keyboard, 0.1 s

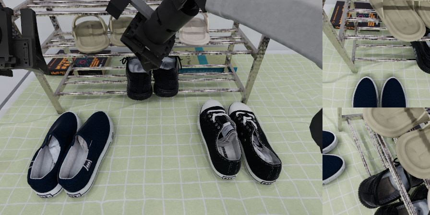R -28 261 436, -53 71 46, 37 -30 88, 48. L -274 219 328, 0 68 74, 100 -3 2, 73. Camera 484, -1 70 72, 100 1 0

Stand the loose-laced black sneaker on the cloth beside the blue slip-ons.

R> a4 f5 w3 x1
